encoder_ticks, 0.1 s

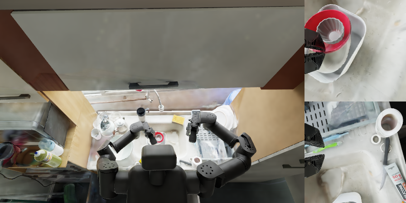R joints -61 -64 71 -105 22 -36 83, 376 -280 290, -2 -6 -100, 23 97 -7, 16. L joints -38 25 -59 -84 -48 -18 -75, 408 24 138, 3 -19 -98, -43 89 -18, 3. Camera -87 10 1509, 54 1 -84, 0 -100 -1
1352,1318,2860,852,2302,1633,2996,16,1612,2331,1375,1097,1506,1846,1199,3

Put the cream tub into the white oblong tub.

1352,1318,2860,852,2302,1633,2996,17,1635,2336,1382,1072,1494,1889,1196,0
